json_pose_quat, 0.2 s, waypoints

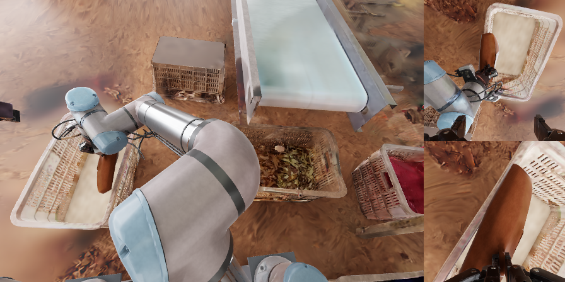R 496 309 380, 1 20 -98, -40 90 19, 9. L 373 348 762, 49 0 -87, -3 100 -2, 88. Camera 92 -35 1102, 50 -11 -86, -11 -99 6
{"right": {"position": [0.496, 0.309, 0.380], "rotation": [0.024, -0.202, 0.974, 0.100], "gripper": 0.009}, "left": {"position": [0.373, 0.348, 0.762], "rotation": [0.251, -0.015, 0.968, -0.004], "gripper": 0.088}}

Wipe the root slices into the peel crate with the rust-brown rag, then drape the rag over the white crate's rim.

{"right": {"position": [0.494, 0.294, 0.358], "rotation": [0.035, -0.204, 0.974, 0.097], "gripper": 0.000}}
